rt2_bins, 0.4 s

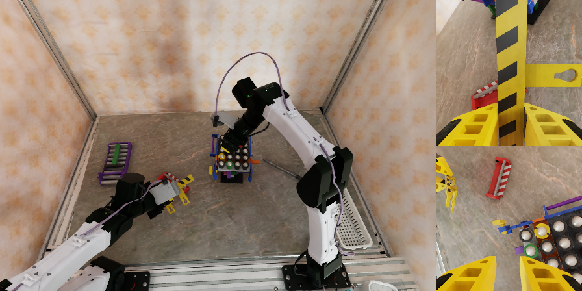R 358 -43 234, 1 49 -87, 90 -38 -21, 21. L 253 157 121, 61 -50 -61, -78 -48 -40, 21. Camera -119 16 833, 62 -4 -78, -5 -100 2

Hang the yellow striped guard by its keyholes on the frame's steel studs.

0 109 160 129 137 155 113 200 137 128 133 130 108 100 255
